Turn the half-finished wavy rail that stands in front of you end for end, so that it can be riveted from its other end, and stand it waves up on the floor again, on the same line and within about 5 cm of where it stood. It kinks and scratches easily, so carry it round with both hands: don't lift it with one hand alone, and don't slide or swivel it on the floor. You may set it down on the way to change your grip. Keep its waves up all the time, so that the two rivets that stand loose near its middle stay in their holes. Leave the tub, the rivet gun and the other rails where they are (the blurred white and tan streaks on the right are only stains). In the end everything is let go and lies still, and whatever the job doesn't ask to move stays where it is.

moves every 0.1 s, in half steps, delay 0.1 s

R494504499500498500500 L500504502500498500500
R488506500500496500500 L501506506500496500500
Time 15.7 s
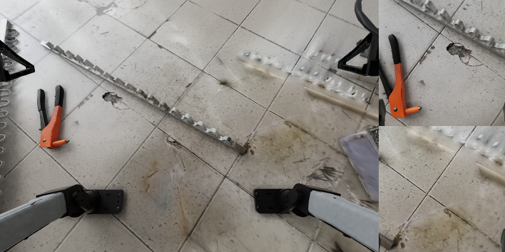C572 R583559303499589545600501501098 L407558301499588548600501502098

R457522497498486500500 L505524519498486498500
R430534496498478498500 L509540531496476499500
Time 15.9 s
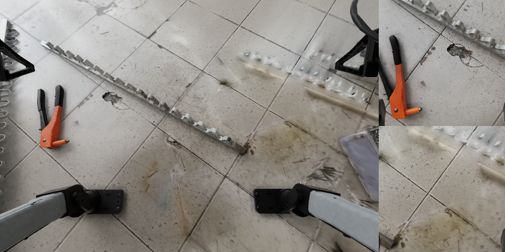C572 R582560303498590544600501503098 L407559302498588548600501502098

R395550491496466499500 L512562549491462497500
R379558492498462498500 L510572561491452497500
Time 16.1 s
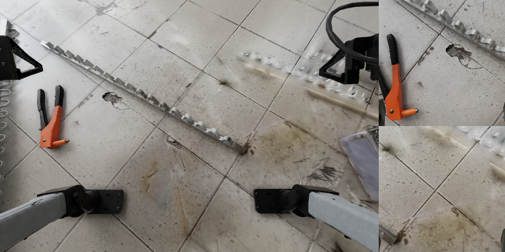C572 R575564303494591542599501512098 L408562304497589546600500506098

R369564496498460498500 L508578570493442497500
R368566500500460498500 L506580570495438497500
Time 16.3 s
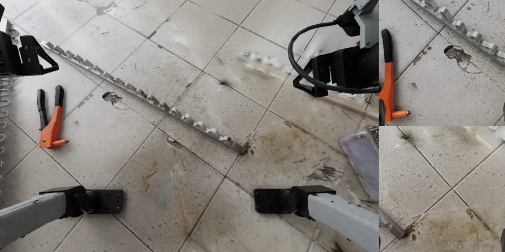C572 R563570301489592538597501526098 L411568309493590542599500515098

R367564504500462500500 L504576570497434496500
R366566508500462500500 L504576570497434496500
